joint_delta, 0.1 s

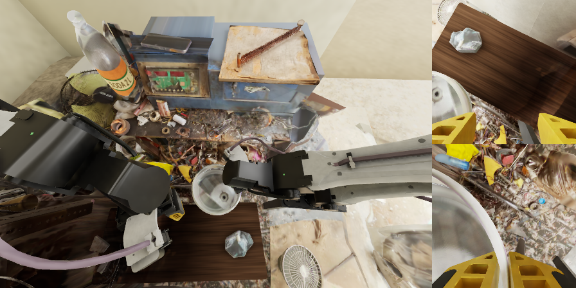R joints 89 76 36 -25 16 50, 49 -32 76, 28 39 -88, 60 -78 -16, 6. L joints -105 55 57 -68 20 37, -107 125 219, -42 -29 -86, -56 83 0, 48. Camera -81 -2 586, 43 7 -90, 8 -100 -4

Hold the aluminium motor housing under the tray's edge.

R543556519522507485494 L446485481522498495499
